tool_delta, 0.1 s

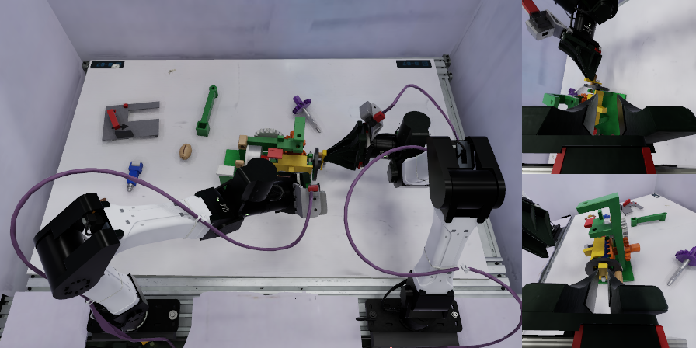R 146 833 513, -99 1 11, 11 24 96, 15. L 87 792 404, 85 39 36, 8 57 -82, 35. Camera 955, -2 88 48, 100 2 0

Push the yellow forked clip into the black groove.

R494499500500500500485 L500500500500500500501
